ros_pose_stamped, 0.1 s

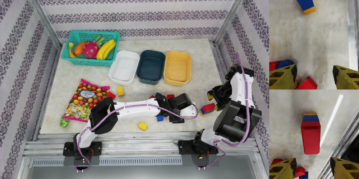R 196 -386 125, -8 13 -99, -96 -29 4, 49. L 155 -216 95, 17 -52 -84, -98 0 -20, 51. Camera -164 10 939, 49 1 -87, -1 -100 -2
right_pose: {position: {x: 0.1960, y: -0.3864, z: 0.1252}, orientation: {x: -0.799, y: 0.597, z: 0.071, w: 0.028}}
right_gripper: {position: 0.0491}
left_pose: {position: {x: 0.1549, y: -0.2165, z: 0.0948}, orientation: {x: 0.658, y: -0.698, z: 0.259, w: 0.119}}
left_gripper: {position: 0.0508}

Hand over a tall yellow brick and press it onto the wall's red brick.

right_pose: {position: {x: 0.1976, y: -0.3874, z: 0.1351}, orientation: {x: -0.801, y: 0.594, z: 0.057, w: 0.032}}
right_gripper: {position: 0.0497}
left_pose: {position: {x: 0.1298, y: -0.1229, z: 0.0953}, orientation: {x: 0.601, y: -0.791, z: 0.114, w: -0.005}}
left_gripper: {position: 0.0516}
